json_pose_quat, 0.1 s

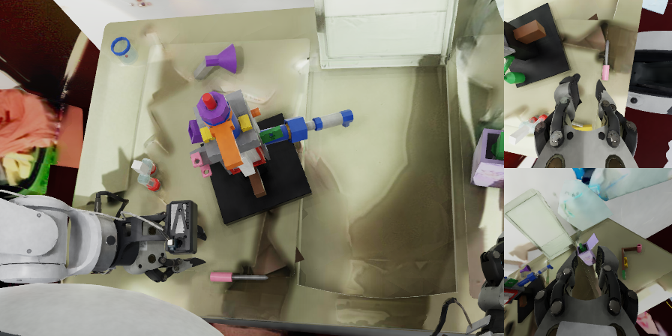R 268 -361 200, 95 -28 -14, -32 -87 -38, 32. L 239 85 56, 15 -57 -81, -99 -13 -10, 26. Camera 105 -205 847, 31 25 -92, 11 -97 -23
{"right": {"position": [0.268, -0.361, 0.200], "rotation": [0.034, -0.712, 0.253, -0.654], "gripper": 0.032}, "left": {"position": [0.239, 0.085, 0.056], "rotation": [0.169, 0.704, -0.638, 0.262], "gripper": 0.026}}

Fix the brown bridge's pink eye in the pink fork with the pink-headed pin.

{"right": {"position": [0.270, -0.393, 0.183], "rotation": [0.005, -0.726, 0.275, -0.631]}, "left": {"position": [0.228, 0.081, 0.052], "rotation": [0.165, 0.707, -0.647, 0.232], "gripper": 0.025}}
